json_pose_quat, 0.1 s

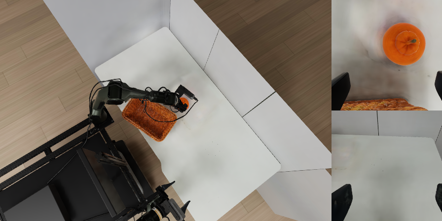R 114 -301 294, 90 2 -43, 3 -100 1, 100. L 399 97 136, 29 10 -95, 23 -97 -3, 100. Camera 106 -208 1376, 16 23 -96, 81 -59 0
{"right": {"position": [0.114, -0.301, 0.294], "rotation": [0.002, -0.846, -0.017, -0.533], "gripper": 0.100}, "left": {"position": [0.399, 0.097, 0.136], "rotation": [0.035, -0.981, -0.114, -0.153], "gripper": 0.100}}

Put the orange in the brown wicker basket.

{"left": {"position": [0.409, 0.080, 0.126], "rotation": [0.032, -0.979, -0.120, -0.161]}}
